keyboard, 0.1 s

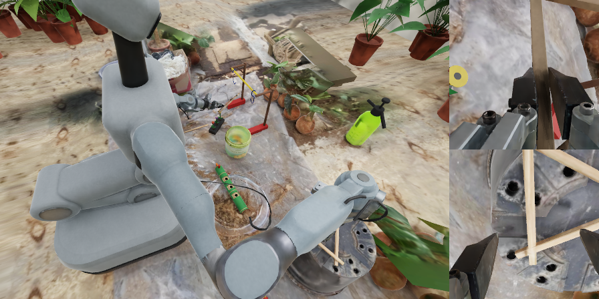R 367 757 183, 12 98 -12, 70 0 71, 65. L -13 958 1100, 73 50 46, 65 -71 -27, 12. Camera 1149, 0 80 60, 100 0 0

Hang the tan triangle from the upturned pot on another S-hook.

R> x1 L> d16 f3 s9 k2 e2 l7 x12
